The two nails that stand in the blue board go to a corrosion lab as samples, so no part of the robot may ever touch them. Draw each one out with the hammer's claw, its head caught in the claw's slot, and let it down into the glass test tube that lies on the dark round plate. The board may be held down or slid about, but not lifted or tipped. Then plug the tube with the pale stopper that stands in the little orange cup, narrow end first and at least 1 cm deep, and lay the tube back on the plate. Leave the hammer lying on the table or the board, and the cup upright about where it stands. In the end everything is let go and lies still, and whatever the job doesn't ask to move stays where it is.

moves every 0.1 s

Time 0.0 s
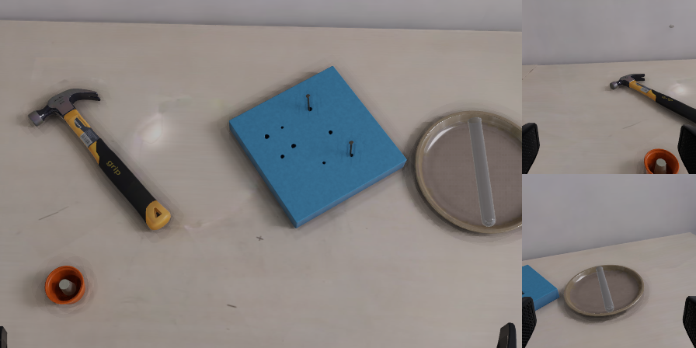C567 R574670274516516597598511482100 L410674275491520598599510507100

R499502503495499501460 L500495503496500497460
R498503507491498502460 L501489505492500494460
R495507517480496503460 L500478519483497487475
R492509526471494504460 L500471531476495483493
R488513538465492504460 L498477538476493484500
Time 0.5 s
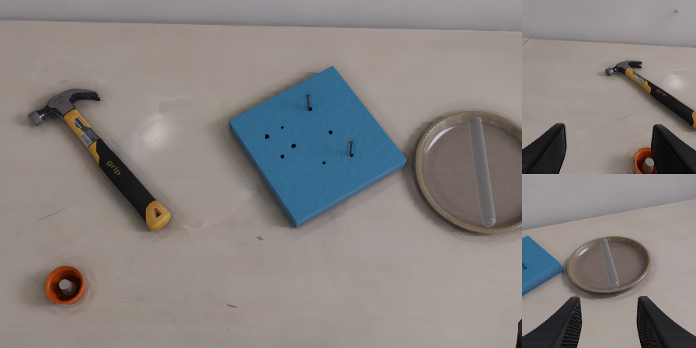C567 R572673280510540591598512484029 L410667281493540591600499508060

R491510528476494503463 L500485538482491488500
R489512533475494504479 L499491548480488490500
R485518543472493504500 L498496562481484491500
R482521555468492504500 L499500573481482493500
R480522560472492504500 L503511574485482495500
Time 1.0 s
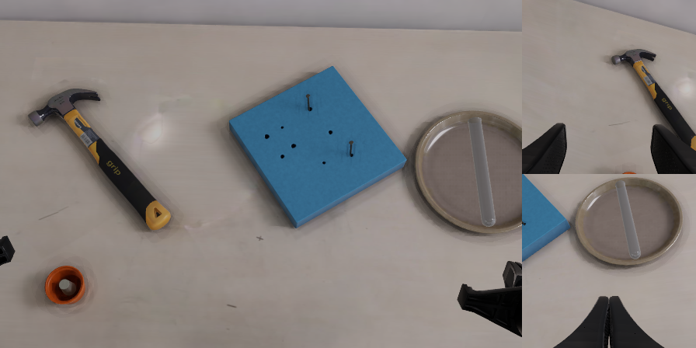C567 R567679298499574567598513487000 L411664306485566574596492527060

R480523561475493504500 L505519573487482498500
R479525560479493504500 L508528569491482500500
R479524560483494504500 L510531567494482502500
R479524560486494505500 L512537564496483503500
R479524560488494505500 L514541561498484504500
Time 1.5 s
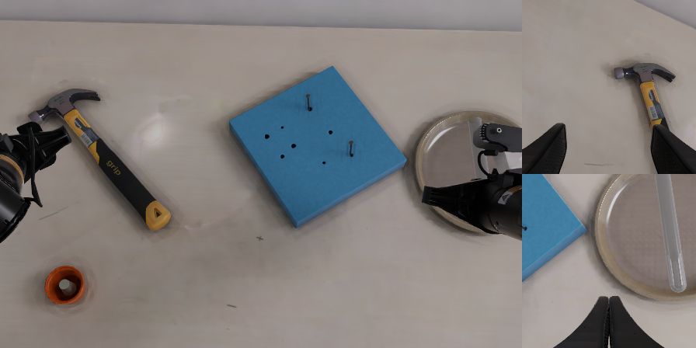C567 R560689324489589545598517491000 L416678336468574559587498549060

R479523560490494505500 L516546556501485505500
R478523560491494506500 L517550553503485506500
R478524560494494506500 L517550546504487506500
R478524559496494506500 L516549540506488506500
R478524559498493506500 L512536528505491505500
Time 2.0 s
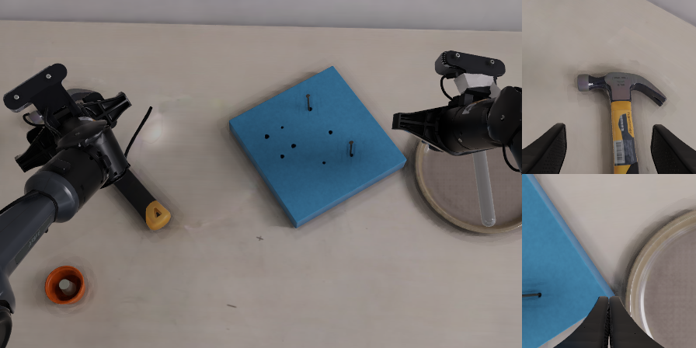C567 R552699351479591536597524496000 L425701356455570555578502562060

R478523559499493506500 L508525518505493504500
R479521555501493506500 L502510509503495503500
R480519550503493506500 L499501504503497502500
R485515535503494504500 L498497501502498501500
R488511523503495503500 L498497501
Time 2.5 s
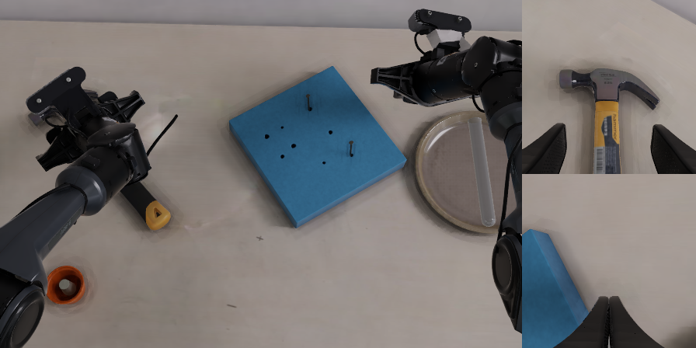C567 R546707373470588537595531503000 L427706359451567556576501565060

R493506511501496502500 L498497500
R495502504 L498497500
R496501500 L498498500
R498501500 L499498500
R498501500
